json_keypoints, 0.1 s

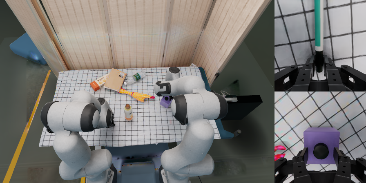R 527 -243 99, 0 1 -100, -58 -81 0, 46. L 344 192 23, -2 -9 -100, 99 -17 0, 15. Camera -163 -13 1219, 56 0 -83, -1 -100 -1
{"right": {"points": [526.4, -243.7, 219.0, 545.9, -216.1, 99.2, 507.1, -270.0, 98.9]}, "left": {"points": [345.8, 203.1, 142.4, 360.7, 188.9, 22.9, 326.6, 194.7, 23.0]}}

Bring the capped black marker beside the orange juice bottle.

{"right": {"points": [526.1, -244.5, 241.2, 545.5, -217.1, 121.3, 506.7, -270.9, 121.0]}, "left": {"points": [345.8, 203.0, 142.3, 353.7, 190.1, 22.8, 334.0, 193.5, 22.8]}}
